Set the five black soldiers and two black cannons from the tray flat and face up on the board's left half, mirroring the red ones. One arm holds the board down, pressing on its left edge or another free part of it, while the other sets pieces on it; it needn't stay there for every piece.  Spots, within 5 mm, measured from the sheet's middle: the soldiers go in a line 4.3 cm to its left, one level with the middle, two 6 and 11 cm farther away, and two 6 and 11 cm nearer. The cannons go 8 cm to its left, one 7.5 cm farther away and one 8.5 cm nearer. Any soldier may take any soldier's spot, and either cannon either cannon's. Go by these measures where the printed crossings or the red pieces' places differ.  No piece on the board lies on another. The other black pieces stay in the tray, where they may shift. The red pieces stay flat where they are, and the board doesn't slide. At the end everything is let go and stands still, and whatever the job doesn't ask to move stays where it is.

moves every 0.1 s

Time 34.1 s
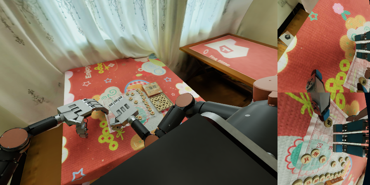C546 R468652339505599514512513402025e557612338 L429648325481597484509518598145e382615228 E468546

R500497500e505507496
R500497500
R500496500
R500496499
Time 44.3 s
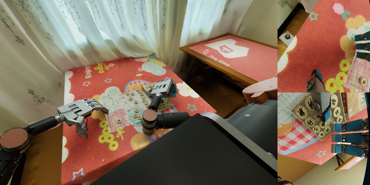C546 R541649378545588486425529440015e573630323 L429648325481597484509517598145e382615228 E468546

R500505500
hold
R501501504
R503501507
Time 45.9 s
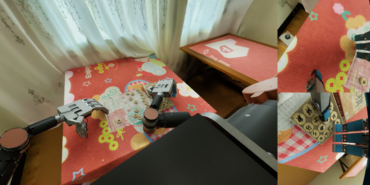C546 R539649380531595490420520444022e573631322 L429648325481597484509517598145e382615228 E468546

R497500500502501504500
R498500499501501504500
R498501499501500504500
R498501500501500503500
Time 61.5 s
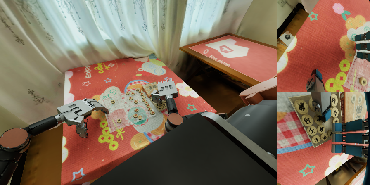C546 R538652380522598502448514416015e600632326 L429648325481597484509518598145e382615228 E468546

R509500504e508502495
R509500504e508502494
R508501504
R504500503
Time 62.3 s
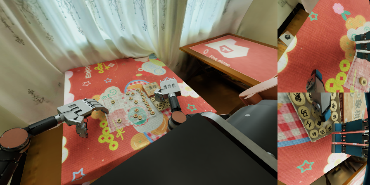C546 R542650382522597502445514417017e602633325 L429648325481597484509517598145e382615228 E468546

R494499497502513502510e467507490
R493500497502509502500e474505491
R494500497501508501500
R494499497501510501500
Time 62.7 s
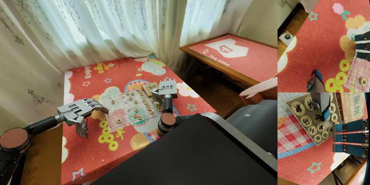C546 R539650380521598501433515428023e591634322 L429648325481597484509517598145e382615228 E468546

R494499497502510502500
R496499498501506501500
R496499498501505501500
R497500498501507501500
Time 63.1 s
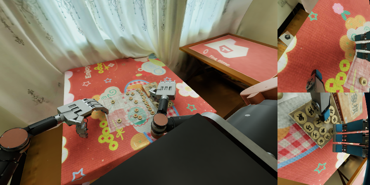C546 R538650379519598501425515435023e584634321 L429648325481597484509517598145e382615228 E468546

R496500498501507501500
R496500499501506501500
R497499499501506501500
R497499498501505501500
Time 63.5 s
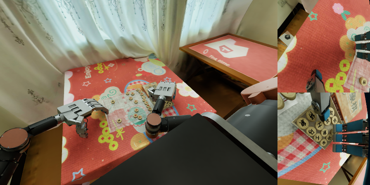C546 R537650379518598500419515443023e577633320 L429648325481597484509517598145e382615228 E468546

R497500498501504500500
R498500499501505501500
R498500499500504501500
R498500499500504500500
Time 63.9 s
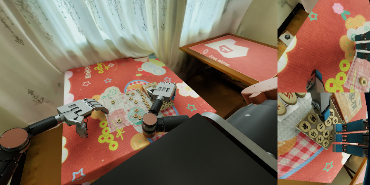C546 R536650378517599500415515450023e572632319 L429648325481597484509517598145e382615228 E468546

R498499499501505501500
R497499499501504501500
R498500499500503500500
R499498500
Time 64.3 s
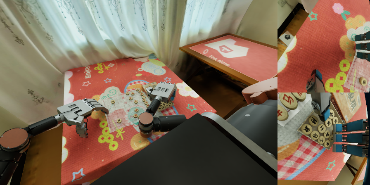C546 R535650378517599500412515455023e569631318 L429648325481597484509517598145e382615228 E468546

R499496500
hold
hold
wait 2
R501503501
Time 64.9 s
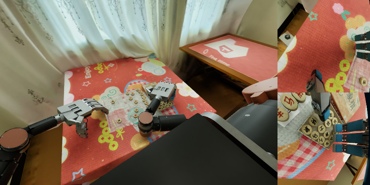C546 R535649378516599500412515455023e568631318 L429648325481597484509517598145e382615228 E468546

R502506502501501500500
R502507501
R502506501
R501505501
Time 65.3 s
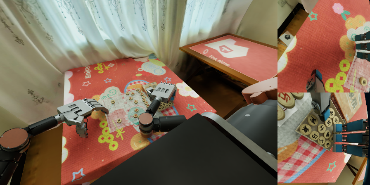C546 R535651378516599501412515456023e569631318 L429648325481597484509517598145e382615228 E468546

R500505500
R501504500
R502503501
R502502501
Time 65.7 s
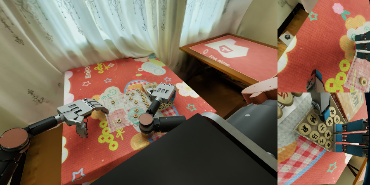C546 R536653379516599501412515456023e569631318 L429648325481597484509517598145e382615228 E468546

hold
R500501500499501500488
R500501500499501500488
hold
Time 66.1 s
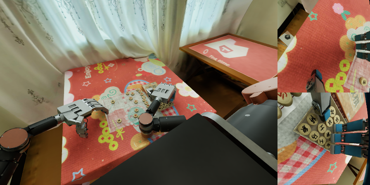C546 R536653379516599500411515456014e569631318 L429648325481597484509517598145e382615228 E468546

hold
hold
R500498500
R500496500
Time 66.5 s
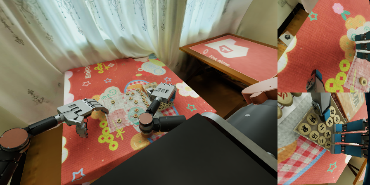C546 R536653379517599500411515456014e569631318 L429648325481597484509517598145e382615228 E468546

R500493500
R500490500
R500489500
R500489500
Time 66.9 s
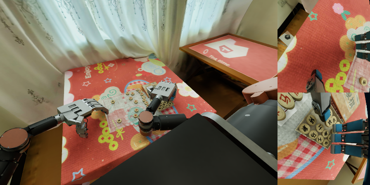C546 R536648379517599500411515456014e568630319 L429648325481597484509517598145e382615228 E468546

R500488500
R500488501
R500494501
hold
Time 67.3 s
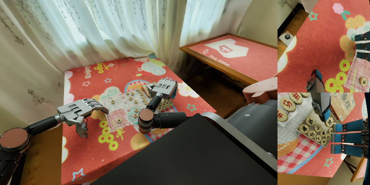C546 R536645379516599500411515456014e568630321 L429648325481597484509517598145e382615228 E468546

hold
hold
R493500500501496500500e501501499
R474499500501486501500e503502499
R452498495501474500500e506503499
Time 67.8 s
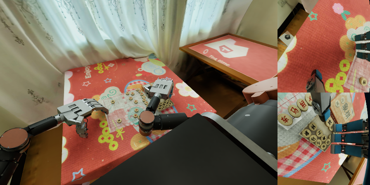C546 R527644378515599504420515442014e569630320 L429648325481597484509517598145e382615228 E468546

R434498483502465500500e508504498
R424500466502459500500e509504497
R423504448500457499500e510505496
R430507433499458498500e509505496
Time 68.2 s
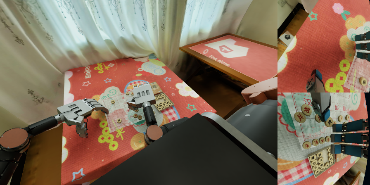C546 R493644360510599514470516406014e573632319 L429648325481597484509518598145e382615228 E468546

R445507428499462499500e509504497
R463507437498470499500e508503497
R481505460499483499500e504502498
R495502486500495500500e501501499
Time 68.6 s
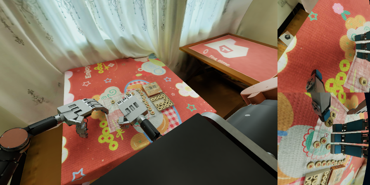C546 R479647338506599515507515401014e575633318 L429648325481597484509518598145e382615228 E468546

R500501498
hold
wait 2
R500505500
R500510500
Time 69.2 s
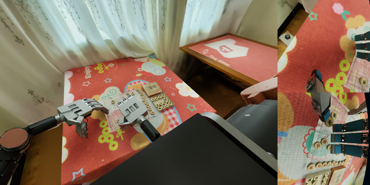C546 R479648338506599515507515401014e576633318 L429648325481597484509518598145e382615228 E468546

R500507500
R500506499
R500508499
R500508500
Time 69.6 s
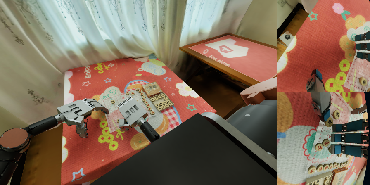C546 R479651338506599515507515401014e577633318 L429648325481597484509518598145e382615228 E468546

R500506500
R500505500
R500503500
hold
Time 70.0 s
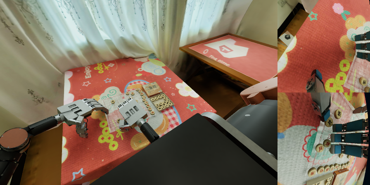C546 R479653338506599515507515401014e577634317 L429648325481597484509518598145e382615228 E468546

R500500500500500500514
R500500500500500500514
R500500500500500500506
hold
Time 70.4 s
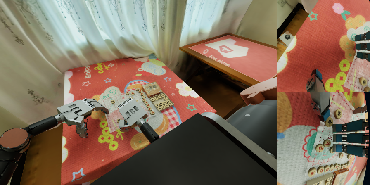C546 R479653338506599515507515401023e577634317 L429648325481597484509518598145e382615228 E468546

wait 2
R500498500
R500495500
R500491500
R500488500
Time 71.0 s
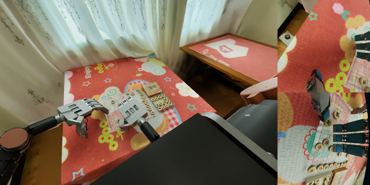C546 R480650338506599515507515401024e576633318 L429648325481597484509518598145e382615228 E468546

R500488500500500500507
R499488500500500500507
R499493500
Re499498505
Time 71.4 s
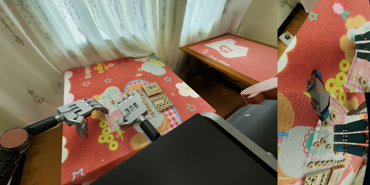C546 R479647337506599515507515401030e575633318 L429648325481597484509518598145e382615228 E468546

Re499498505
hold
hold
hold
R503498511500504500500e499499501
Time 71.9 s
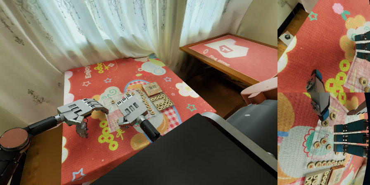C546 R480646339506599515506515401030e574632319 L429648325481597484509518598145e382615228 E468546

R511493539502514500500e494497502
R524488568504527501500e488495502
R542486582504537501500e483494501
R559490580501542499500e480493501
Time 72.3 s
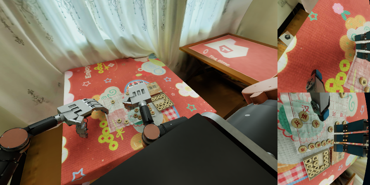C546 R495642369514598515460519410031e569630319 L429648325481597484509517598145e382615228 E468546

R569498565498543498500e479492500
R571505542496541497500e481492499
R564510521495535496500e483493498
R547510507495526496500e487495498
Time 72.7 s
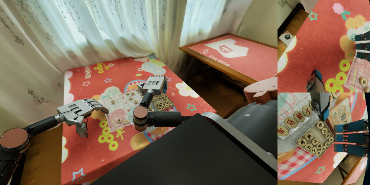C546 R525645385524597498418519446031e561627319 L429648325481597484509517598145e382615228 E468546

R527507500496515498500e491496499
R508502499498505500500e497499500
hold
hold
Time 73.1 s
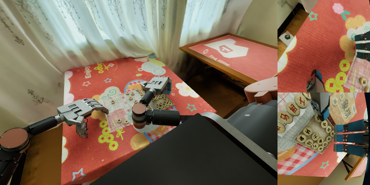C546 R529646385524597493414518453031e560627319 L429648325481597484509517598145e382615228 E468546

hold
hold
R504501500500500497484
R508503500499499494484
R508504500498499493500
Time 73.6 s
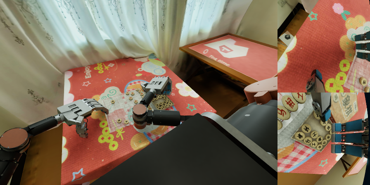C546 R531647385530595492415523452014e561627319 L429648325481597484509517598145e382615228 E468546

R508504500498499493500
R508504500499499494500e507499509
R508505500499499494500e507499511
R504505501500499496500
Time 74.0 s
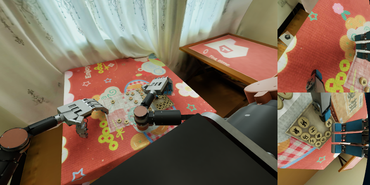C546 R534649385539592491419530450015e563627321 L429648325481597484509517598145e382615228 E468546

R501507500
R500504500
R500502500
R502501496
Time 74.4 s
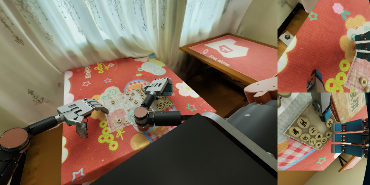C546 R535650385539591491419530450015e563627321 L429648325481597484509518598145e382615228 E468546

R504500492e506501504
R504500491e506501504
R504499491
R506500493
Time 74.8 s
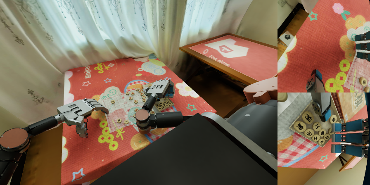C546 R537650381539591491419530450015e565628321 L429648325481597484509518598145e382615228 E468546

R507501495
R508501496
R508500496
R504500497
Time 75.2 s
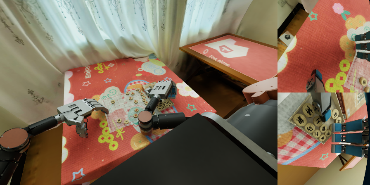C546 R540650379539591491419530450015e568630321 L429648325481597484509518598145e382615228 E468546

hold
R500499500
R500496500
R500494500
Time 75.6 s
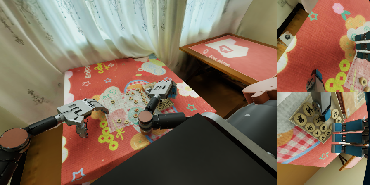C546 R540649379540591491419530450015e568630321 L429648325481597484509518598145e382615228 E468546

R497497500501500504510
R495500500502501507510
R496501499502501506505
R497501499502500503500
